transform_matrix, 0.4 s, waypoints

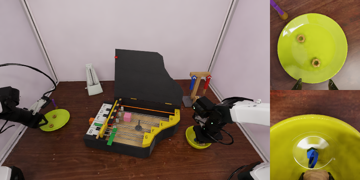R 201 -310 38, 15 0 -99, 5 -100 1, 30. L 303 446 73, 47 -19 -86, -41 -91 -2, 39. Camera -163 -8 630, 78 -1 -62, -2 -100 -1
right matrix: 0.987 0.049 0.152 0.201 0.049 -0.999 0.002 -0.310 0.152 0.006 -0.988 0.038; gripper: 0.030
left matrix: 0.786 -0.406 0.466 0.303 -0.359 -0.914 -0.189 0.446 0.502 -0.019 -0.865 0.073; gripper: 0.039

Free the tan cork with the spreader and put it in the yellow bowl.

right matrix: 0.984 0.049 0.169 0.204 0.046 -0.999 0.019 -0.307 0.170 -0.011 -0.985 0.040; gripper: 0.045
left matrix: 0.786 -0.405 0.467 0.303 -0.360 -0.914 -0.189 0.446 0.503 -0.020 -0.864 0.073; gripper: 0.037
